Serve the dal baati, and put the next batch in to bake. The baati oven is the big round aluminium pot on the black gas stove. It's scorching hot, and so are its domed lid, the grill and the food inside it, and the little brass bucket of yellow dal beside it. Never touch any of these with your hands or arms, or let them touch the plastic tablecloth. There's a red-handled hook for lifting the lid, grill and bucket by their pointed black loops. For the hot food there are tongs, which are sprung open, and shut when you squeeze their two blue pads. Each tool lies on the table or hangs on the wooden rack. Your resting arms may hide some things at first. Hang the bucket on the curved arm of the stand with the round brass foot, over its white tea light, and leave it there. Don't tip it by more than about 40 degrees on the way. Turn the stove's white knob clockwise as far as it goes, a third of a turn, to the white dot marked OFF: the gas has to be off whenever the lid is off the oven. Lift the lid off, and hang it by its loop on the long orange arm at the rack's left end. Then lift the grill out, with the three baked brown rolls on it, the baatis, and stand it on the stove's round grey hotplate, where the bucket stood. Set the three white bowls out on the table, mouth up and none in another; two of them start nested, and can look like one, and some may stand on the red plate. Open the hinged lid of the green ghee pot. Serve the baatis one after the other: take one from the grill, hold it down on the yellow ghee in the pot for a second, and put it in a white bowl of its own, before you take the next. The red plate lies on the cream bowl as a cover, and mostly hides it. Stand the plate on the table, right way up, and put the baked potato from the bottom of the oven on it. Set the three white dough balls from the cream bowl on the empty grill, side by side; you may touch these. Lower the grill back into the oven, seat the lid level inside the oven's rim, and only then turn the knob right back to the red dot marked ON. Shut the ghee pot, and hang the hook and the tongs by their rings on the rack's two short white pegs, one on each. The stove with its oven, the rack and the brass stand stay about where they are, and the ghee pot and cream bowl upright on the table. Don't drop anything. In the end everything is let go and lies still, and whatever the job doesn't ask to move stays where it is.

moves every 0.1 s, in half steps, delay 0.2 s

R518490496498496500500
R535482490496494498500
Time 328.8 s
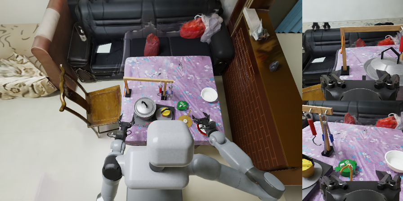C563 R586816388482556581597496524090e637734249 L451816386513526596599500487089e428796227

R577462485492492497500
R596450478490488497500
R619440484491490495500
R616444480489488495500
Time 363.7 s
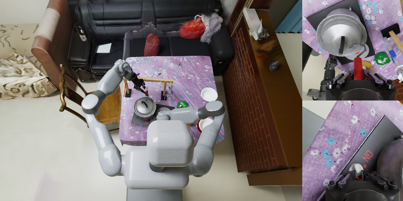C563 R497855378474595519457471585018e596738357 L489790420552581474551494586023e408724357

R500498502498506500500
R500498502498508502500e489478507
R500498502498508502500e485476508
R500498502500506500500
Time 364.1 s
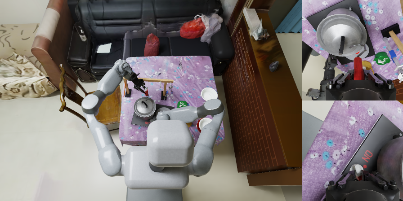C563 R497855378474595519462472588018e593734358 L489790420552581474551494586023e408724357

R500498502500506500500
R500500500498510502500
R498500500496512502500e487480506
R498498500496514502500e485478508
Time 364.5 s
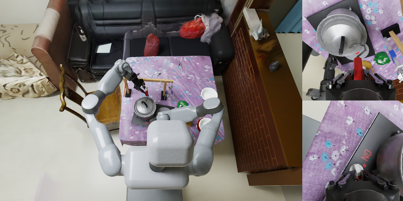C563 R497855378475595520467472590018e592731359 L489790420552581474551494586023e408724357

R500498500496518502500
R500498500495524505500
R500498500493528505500
R500498500493528505500e492488503
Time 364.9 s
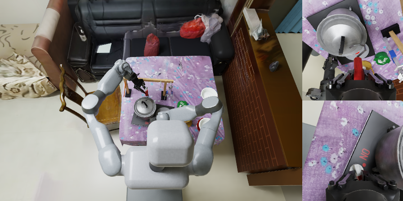C563 R497855378475595520484476596018e590729360 L489790420552581474551494586023e408724357

R500500500493528505500
R500500500493528505500
R498500500493528507500e500500500
R500500500493528507500e498494500
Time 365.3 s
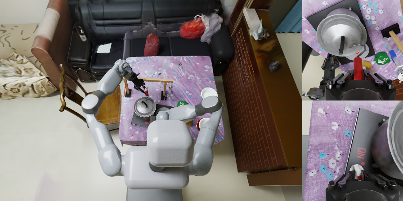C563 R497855378476595520503480598018e589729360 L489790420552581474551494586023e408724357

R500500500493528505500
R500500500493528505500
R500500500500500500500
R500500500500500500506
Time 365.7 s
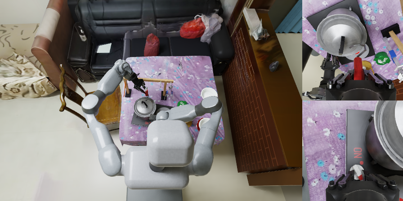C563 R497855378476595520522485596022e590730360 L489790420552581474551494586023e408724357

R502500500498506500500
hold
hold
hold
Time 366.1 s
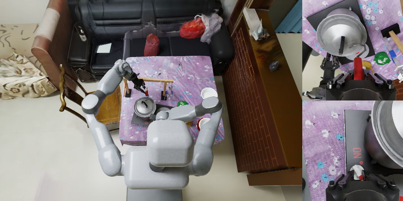C563 R497855378476595520523485596022e590730360 L489790420552581474551494586023e408724357

R502498500502490498514
R502496500505480495508
R506474497505480495500e475430507
R509452491504482498500e478408503
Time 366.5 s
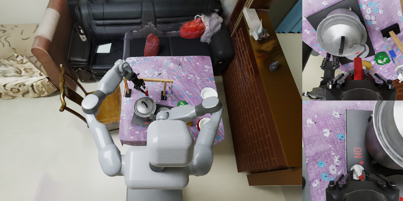C563 R497855378476595520516484597031e590727360 L489790420552581474551494586023e408724357

R528428501505500495478
R541420503506518497478
R544454517504540500486e520456483
R552492532504558500500e496476497
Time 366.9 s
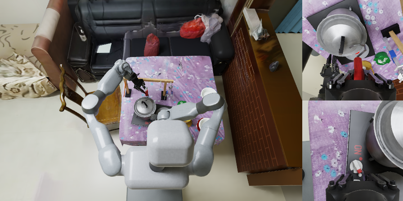C563 R503842377479595523521482596009e590715359 L489790420552581474551494586023e408724357

R561512539505562495500
R557514535506564497500
R552516534506564501500e489510507
R552516534508564503500e489512507
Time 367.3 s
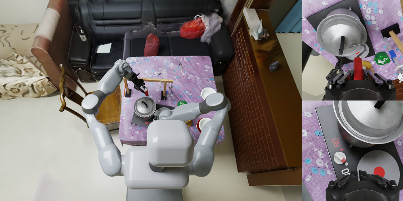C563 R514843384492594532558478578007e591714358 L489790420552581474551494586023e408724357

R559514537512562501500
R554514534513562505500
R554512534515560506500
R555512536517562506500
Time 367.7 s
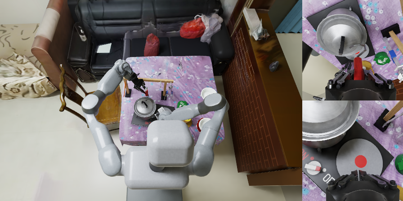C563 R526846392507591541588475541007e591719359 L489790420552581474551494586023e408724357

R554514534521562510500
R554514534524560511500
R556520531524556511500
R554522534526556511500
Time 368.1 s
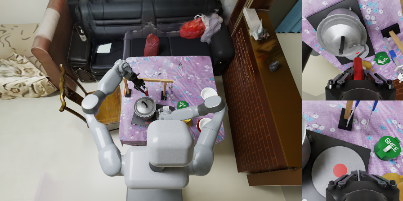C563 R538848400522585548597479493007e593727359 L489790420552581474551494586023e408724357

R552524530526554511500
R548526528526550511500
R535522522519538510500
R522518513513526506500
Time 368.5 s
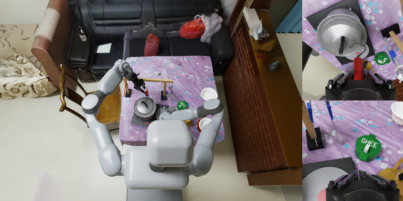C563 R549852408535577553587493452007e594735358 L489790420552581474551494586023e408724357

R509508509506512503500
hold
R496498502
R496498500
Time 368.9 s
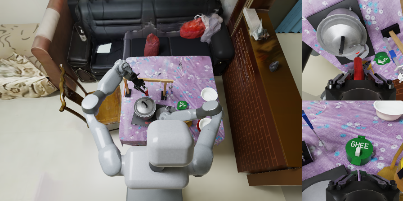C563 R552854409539576552581498442007e593740358 L489790420552581474551494586023e408724357

R496498500
R496498500
R496498500
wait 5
R507512509
R512524517
R521534520500498500500
R523538521
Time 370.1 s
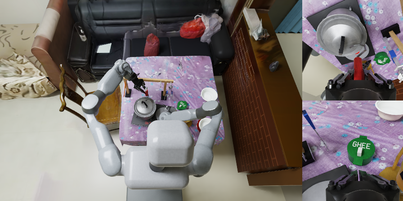C563 R552856411539575553582499443007e594741357 L489790420552581474551494586023e408724357

R524518517e522526483
R522496513500500498500e526516483
R517468510
R517444510
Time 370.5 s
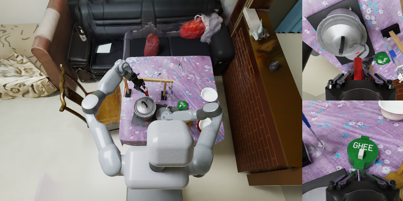C563 R555859415538575554583498444007e596743356 L489790420552581474551494586023e408724357

R520434518
R527434523
R536440528
R540446533
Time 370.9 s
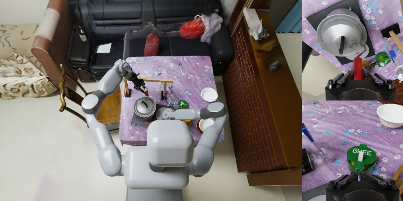C563 R558848417538575554583498445007e601739354 L489790420552581474551494586023e408724357

R545454537
R547458539
R551466540
R554474544
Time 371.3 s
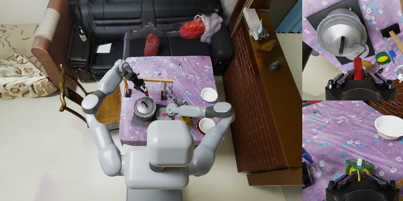C563 R565839424538575554583498445007e607733350 L489790420552581474551494586023e408724357

R558484543
R558492543
R551500536
R542504529
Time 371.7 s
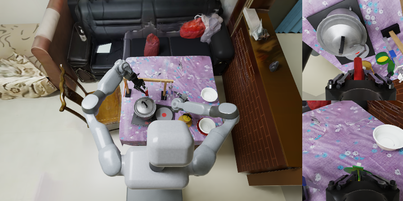C563 R574835432538575554583498445007e611730347 L489790420552581474551494586023e408724357

R524504515
R512504503
R504504498
R504504498
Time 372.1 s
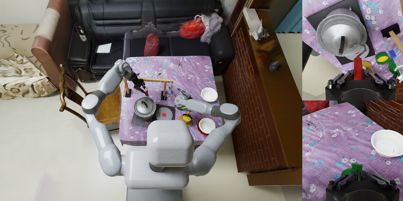C563 R579835436538575554583498444007e612730346 L489790420552581474551494586023e408724357

R504502498
R504502498
hold
hold
hold
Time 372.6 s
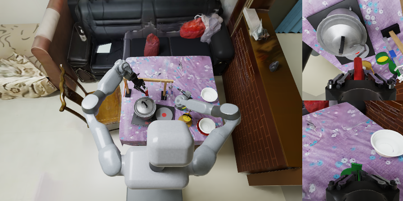C563 R580835435538575554583498444007e613729346 L489790420552581474551494586023e408724357

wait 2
R493486489
R485470478
R496458464495482495516
R511454456493466489516
R543466456490452483511
R560480461487442479500
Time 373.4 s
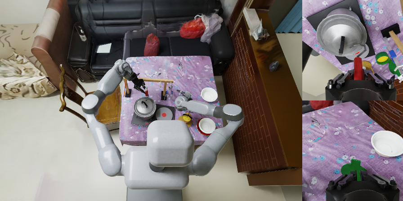C563 R578829429534576556589493455020e618726340 L489790420552581474551494586023e408724357

R575486457487444477500
R575486457487444479500
R573484457487444479500
R576484459487444479500
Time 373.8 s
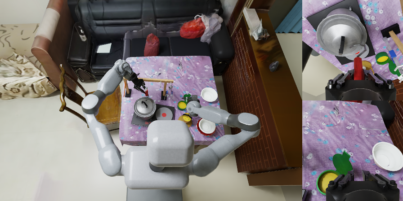C563 R588826421519577561597475502022e631721321 L489790420552581474551494586023e408724357

R571486455489444479500
R573488453491446479500
R566492446489444479500
R563494442491444479500
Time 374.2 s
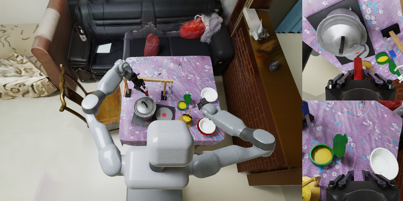C563 R600824411504581558579462547022e640724297 L489790420552581474551494586023e408724357

R562498430491440479500e502600369
R562504416491434477500e491600372
R564512400491430475500e481592375
R567516387491432473500e476572382
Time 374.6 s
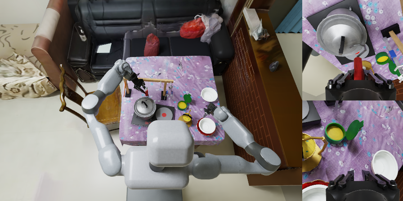C563 R608824400492584553547456577022e642736276 L489790420552581474551494586023e408724357

R558524382493442479500
R539524389498444482500
R532528385498446482500
R528528386498448484500
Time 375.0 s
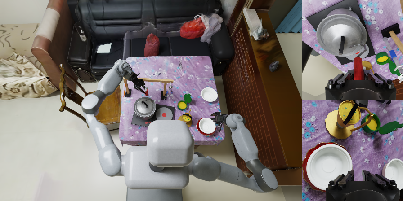C563 R617827378483589543495456589022e637747255 L489790420552581474551494586023e408724357

R525534394498450484500
R524542400498452484500
R508546447497472492500
R498550486498494498500e509478507
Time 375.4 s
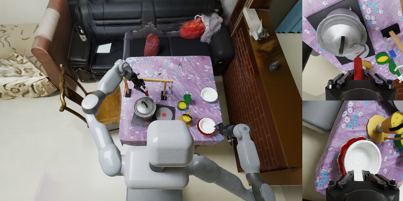C563 R621834356479591534454460579022e632749242 L489790420552581474551494586023e408724357

R494532503e514478514
R499514494
hold
hold
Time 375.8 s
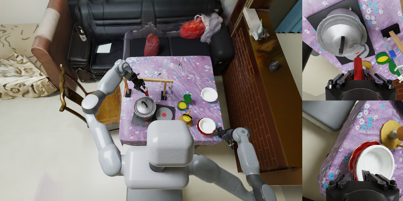C563 R621840355478592533452460578022e631747241 L489790420552581474551494586023e408724357

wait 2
R498508504
R497514506
R495516507
R497508504e509484511
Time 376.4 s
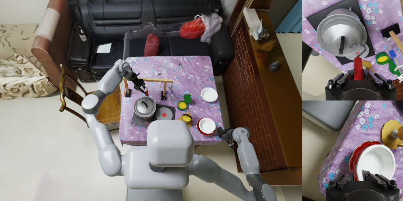C563 R621841355479592533452461578022e632747242 L489790420552581474551494586023e408724357

R497508504e510480513
R496512502
R497514504
R496514502
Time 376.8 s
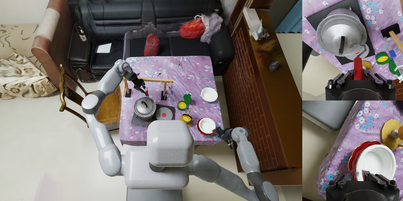C563 R620843357479592533452460578022e633745244 L489790420552581474551494586023e408724357

R498508502
Re505490505
Re504492503
hold
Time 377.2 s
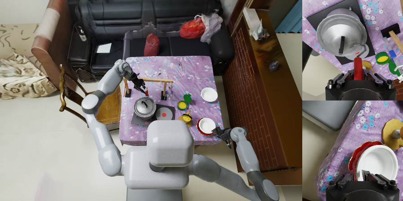C563 R620845357478592533452460578022e634744245 L489790420552581474551494586023e408724357

hold
hold
R500500500500500500478
R500500500500500500478
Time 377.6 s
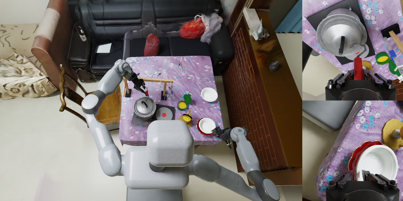C563 R620845357479592533452461578022e634744245 L489790420552581474551494586023e408724357

R500500500500500500488
R500500500500500500493
R500500500500500500494
R500500500500500500494
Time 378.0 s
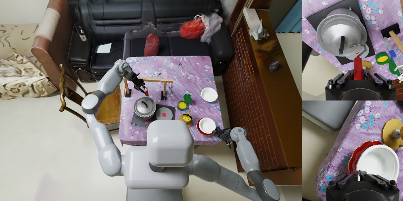C563 R620845357479592533452461578008e634744245 L489790420552581474551494586023e408724357

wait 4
R500492500
R498482500
R498472500
R498468500
R500462502e499486492
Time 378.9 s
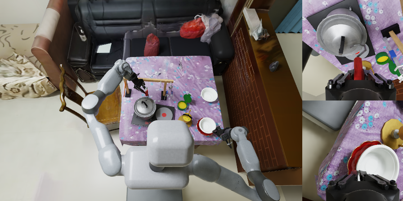C563 R620842357479592533451461578008e634743245 L489790420552581474551494586023e408724357

R498458500e499484492
R500464498
R498470500
R500484500
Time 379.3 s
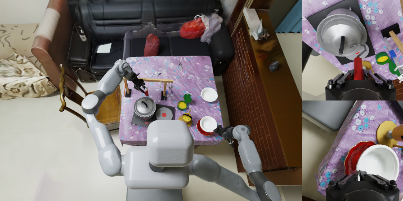C563 R620834357479592533452461578008e634742243 L489790420552581474551494586023e408724357

R500494500
hold
hold
hold
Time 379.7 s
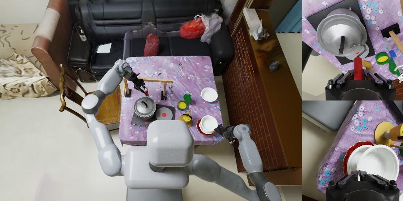C563 R620832357479592533452461578008e634741244 L489790420552581474551494586023e408724357

R496496515500498500494
R493490529
R491484556500494498494
R487482576500490498494
R482488599500488498494
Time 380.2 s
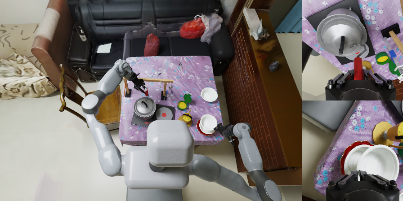C563 R619831362478592532451461578008e636740250 L489790420552581474551494586023e408724357

R479496611498486496494
R478522614498482496494
R477544610498480496494
R480572587495478495494
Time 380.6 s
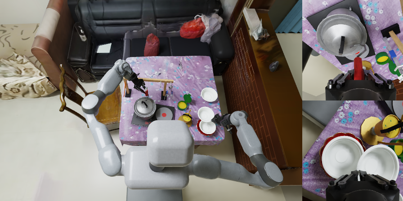C563 R615830383476592531444461573008e641734272 L489790420552581474551494586022e408724357

R481586575495478495494
R486586554493482495494
R489578542493486495494
R494562521496492497494
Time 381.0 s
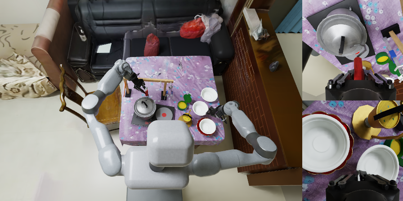C563 R611845399473593526434463566008e640728298 L489790420552581474551494586022e408724357

R498550504
R502536498
R502526498
R500514500500500498516
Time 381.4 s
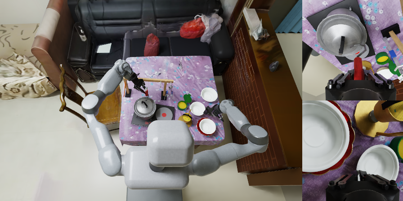C563 R610855402474594523432465564008e637728310 L489790420552581474551494586022e408724357

R502506500500500498516
R500502500500500500512
hold
hold
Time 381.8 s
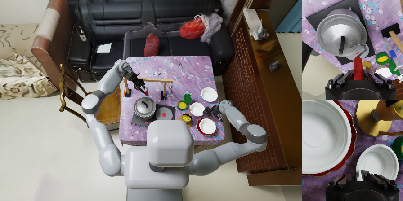C563 R610856402474594523432465564022e637729311 L489790420552581474551494586022e408724357

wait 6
R505484495
R509466493
R517444488502500502511
R518430486504502503511
